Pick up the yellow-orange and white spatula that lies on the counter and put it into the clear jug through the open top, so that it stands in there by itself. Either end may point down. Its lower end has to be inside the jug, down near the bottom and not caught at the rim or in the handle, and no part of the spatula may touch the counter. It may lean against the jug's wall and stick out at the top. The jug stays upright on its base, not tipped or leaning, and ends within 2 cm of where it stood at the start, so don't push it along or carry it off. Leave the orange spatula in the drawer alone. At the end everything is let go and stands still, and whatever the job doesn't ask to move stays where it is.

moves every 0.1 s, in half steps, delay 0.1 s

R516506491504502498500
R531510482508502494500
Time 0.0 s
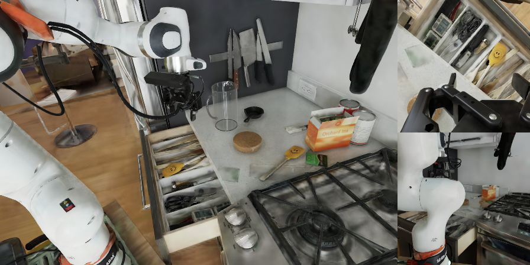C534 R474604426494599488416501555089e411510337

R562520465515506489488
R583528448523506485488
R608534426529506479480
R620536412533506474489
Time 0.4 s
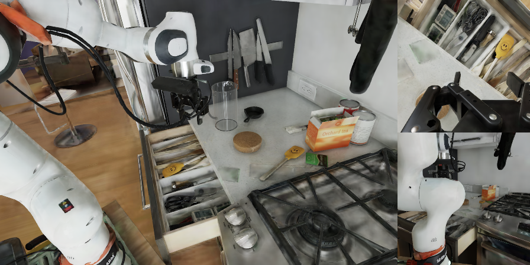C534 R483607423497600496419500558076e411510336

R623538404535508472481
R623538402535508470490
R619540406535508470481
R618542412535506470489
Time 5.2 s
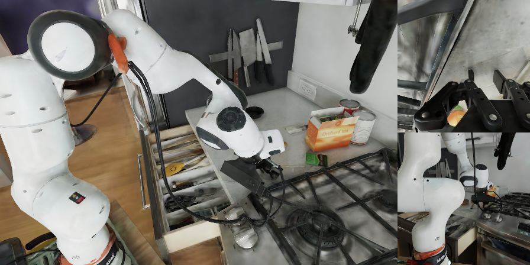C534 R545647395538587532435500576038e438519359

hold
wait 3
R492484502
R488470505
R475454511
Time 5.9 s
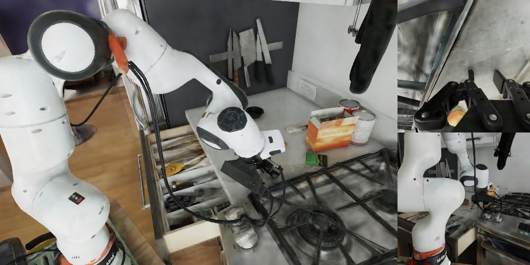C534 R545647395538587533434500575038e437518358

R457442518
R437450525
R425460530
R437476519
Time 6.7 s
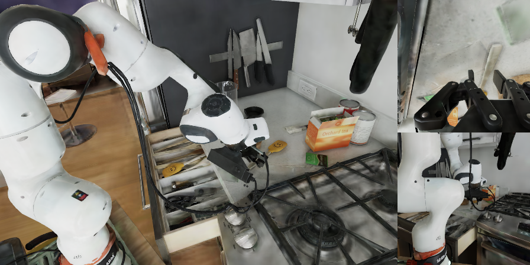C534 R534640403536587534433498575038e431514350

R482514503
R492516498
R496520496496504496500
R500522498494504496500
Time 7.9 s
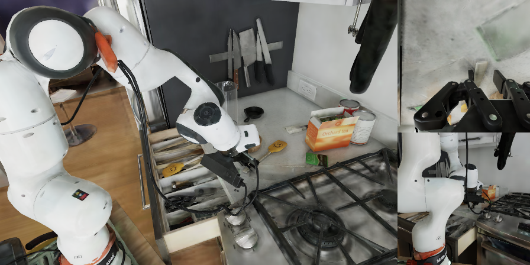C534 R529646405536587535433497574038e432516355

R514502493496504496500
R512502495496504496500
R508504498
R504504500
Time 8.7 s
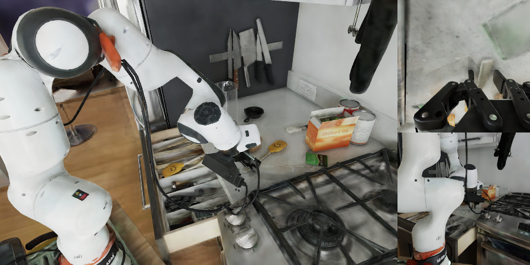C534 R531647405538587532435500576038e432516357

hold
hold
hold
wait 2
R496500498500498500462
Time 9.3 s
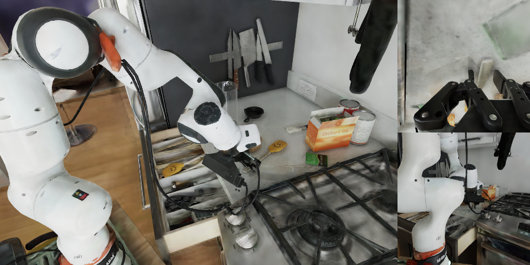C534 R531647405538587532435500576038e432516357

R496500498500498500462
R496500498500500502466
R496502496500500502477
R496502496500500502484
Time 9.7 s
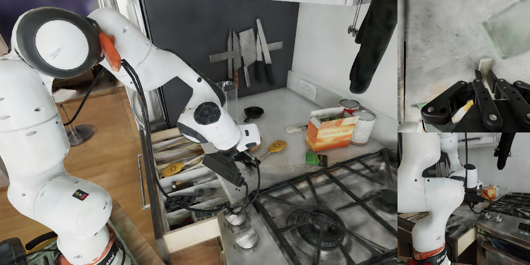C534 R531646405538586533434500576017e432516357

R496502496500500502484
R496502496500500502484
R496502496
R496502496
R496502496
R496502496
R496492506500506502490
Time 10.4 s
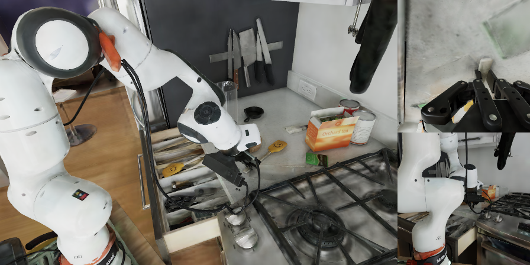C534 R531646405538587533434501575017e432516357

R495480514500512502490
R499468518498516504490
R497460522498516502490
R493460526500516502490
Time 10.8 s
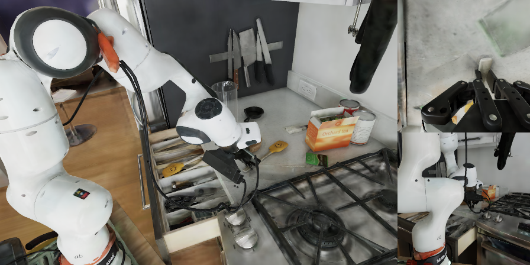C534 R531646406537588529438501578016e432516356

R496452530504516502490
R496450532506514500490
R493450528506516500490
R490438539506520506490
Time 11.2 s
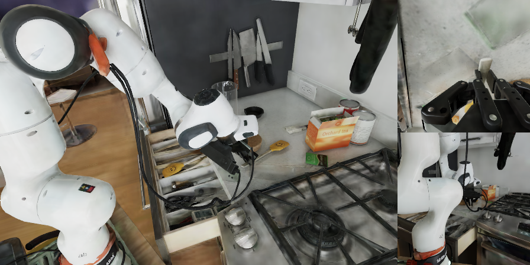C534 R530643408537590523443503582016e431515352

R492430536502526508490
R493398550499538516490
R497360564495550524490
R500328580492560530490
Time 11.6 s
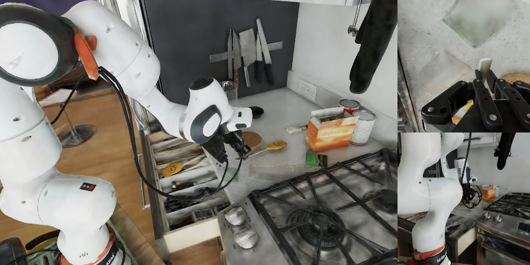C534 R525638412533593515455501589016e430513345

R495312590492564536490
R487314597494566542490
R479324603498566546490
R479336607500564548490
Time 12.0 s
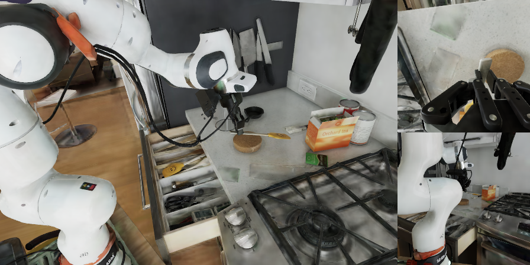C534 R522614420516599501487501599016e428512343

R482346613505562550490
R484352619507560550490
R486356621511560550490
R488356621515558549490
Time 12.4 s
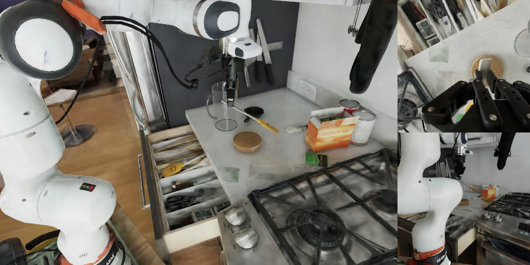C534 R516591430488599502522500598016e430515353

R488358621520556547490
R488356621526556545490
R488358621530554543490
R484358621534554542490
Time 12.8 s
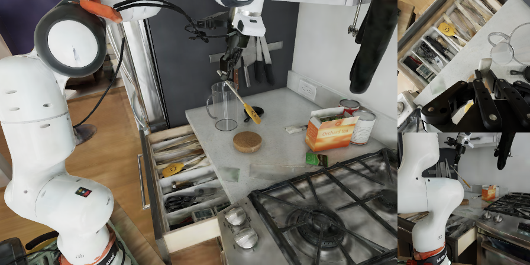C534 R513572443467592520554501584016e437520364

R484362625540554540490
R483364629542554538490
R485378635544552532490
R487388643545552528490
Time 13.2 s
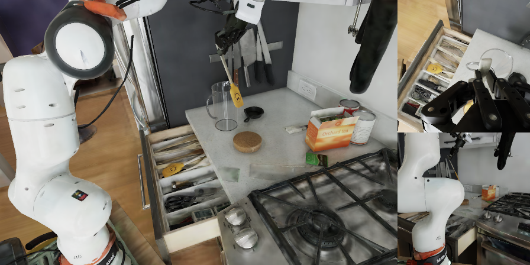C534 R513554457460580546577502563016e440522365

R487410643543546522490
R485430637541540520490
R482452617533528514490
R483466601529520513490
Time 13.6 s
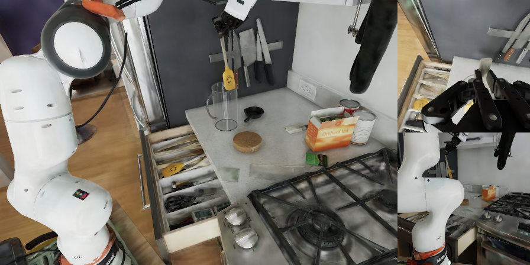C534 R515545475469568566591500542016e438521364

R481470569522512509490
R482468547518506505490
R484466531514502503490
R481462527514500503490
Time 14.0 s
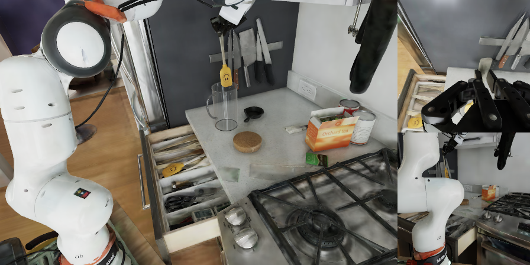C534 R515546482472564572594501535016e437521365

R479462527514498503490
R479462527514498503490
R483468521512498501490
R489478513508498500490
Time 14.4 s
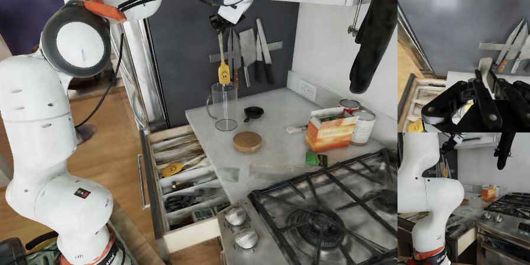C534 R514543484471561574594501535016e437521365

R494488506
hold
hold
R502506500
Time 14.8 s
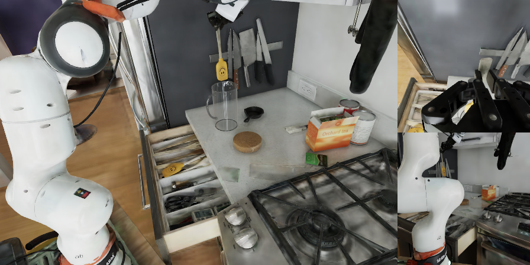C534 R513541485471559575594501535016e436520365

R502506500
R502506500
R502504500
hold
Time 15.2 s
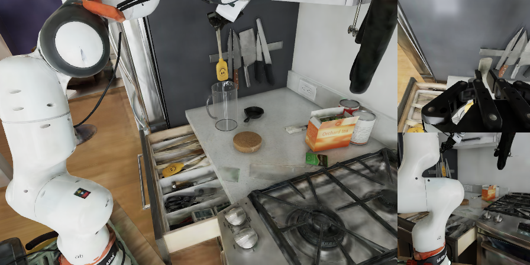C534 R513541485471559575593500536016e436520365

hold
hold
R500524502
R500546502496500500490
R498578504494500498490
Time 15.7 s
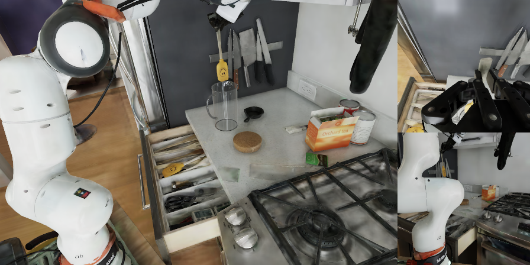C534 R513542485471559575593500536016e436520365

R498602504492500498490
R496630502490500497490
R496648500488500495490
R496660500486500493490
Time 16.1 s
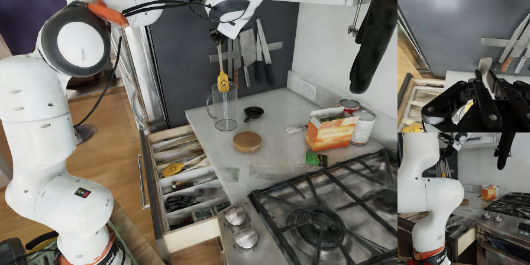C534 R513557487471561574593501536016e436521366

R496664498486500493490
R498652498486500493490
R498636498488498495490
R500606498490498495490
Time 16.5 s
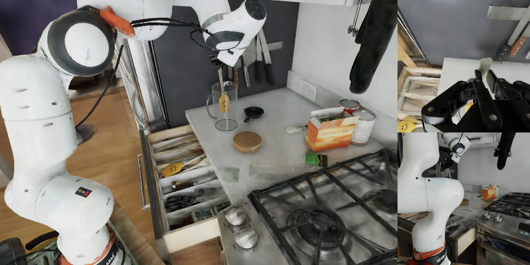C534 R512582487473566570594501535016e435522368

R502584500492500494490
R504554502
R504534502
R504516502
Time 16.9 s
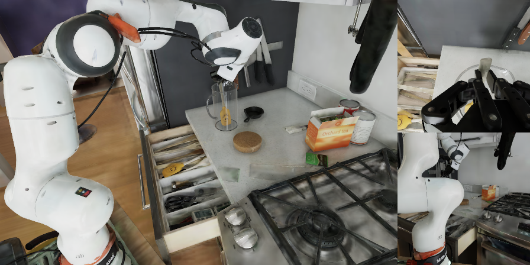C534 R511596487474569567593501536016e436523371

R506504502
R506498502
R506496504
R506496504
R506496504
R506498504
R506498502
R504498502
R504498502
R504498502
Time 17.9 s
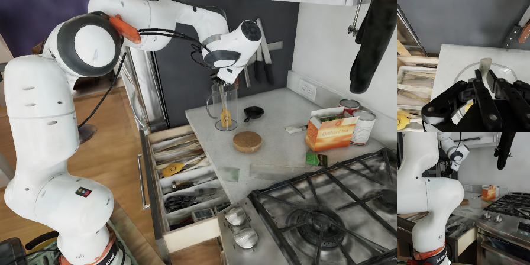C534 R512597487474569567594500535016e436523372

R504498502
hold
hold
hold
hold
